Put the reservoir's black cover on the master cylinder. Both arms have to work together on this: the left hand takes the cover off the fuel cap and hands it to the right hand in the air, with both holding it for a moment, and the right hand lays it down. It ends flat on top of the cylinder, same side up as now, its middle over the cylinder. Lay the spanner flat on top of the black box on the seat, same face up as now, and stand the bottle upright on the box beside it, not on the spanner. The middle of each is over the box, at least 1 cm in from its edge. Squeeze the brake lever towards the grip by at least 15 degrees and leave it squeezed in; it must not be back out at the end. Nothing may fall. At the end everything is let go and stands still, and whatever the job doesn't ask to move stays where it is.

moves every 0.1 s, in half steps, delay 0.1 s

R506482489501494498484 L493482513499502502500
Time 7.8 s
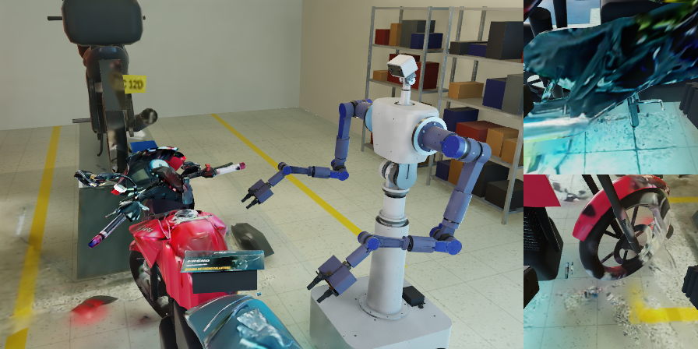C520 R478748816423558475468498595082e614720867 L550749614424559473469502595082e689719658 E500530

R510458478502490501484 L485466524499504502500
R518426462504482499493 L473440546500508506500
R526406450505474498500 L463418561499512508500
R531390443505470498500 L458406572499512508500
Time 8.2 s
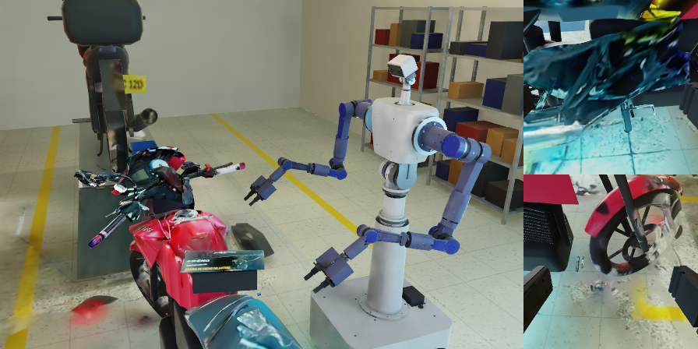C520 R483740810427561468459498591067e610719869 L546740621421556476473502596082e687719659 E500530

R534386440506468496500 L457400574500512511500
R534382440506468496500 L456398578500514511500
R534382440505468498500 L454400577499514508500
R535382438507468498500 L454398577499514510500
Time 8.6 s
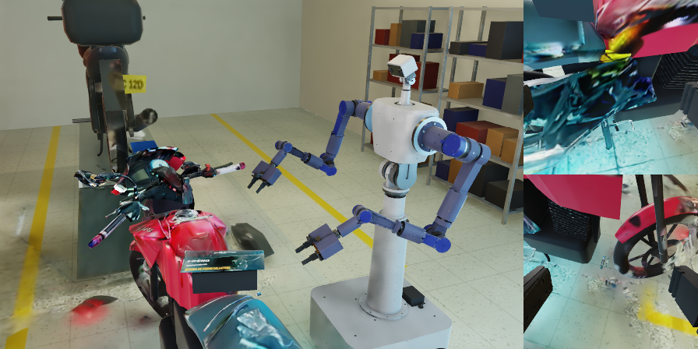C520 R491714796441566454436497577067e593712872 L536717639414550485483500599082e677717660 E500530

R535382438507468498500 L454396577500514511500
R531380437505468498500 L456398578500514511500
R529380436506468496500 L454396577499514510500
R530380434506468496500 L457402574499512510500
